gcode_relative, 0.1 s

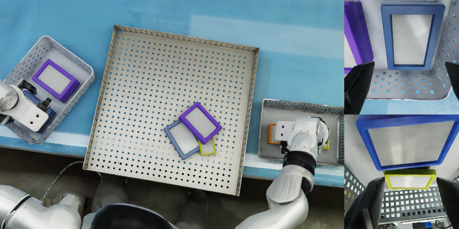R 347 -371 34, 15 -47 -87, 99 12 10, 57. L 227 372 81, 5 13 -99, -93 38 0, 78. Camera 135 -35 966, 19 5 -98, 25 -97 0

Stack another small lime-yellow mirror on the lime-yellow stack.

T1 G91 G1 X0.0 Y0.0 Z0.0 A0.0 B0.0 C0.0 S40.9
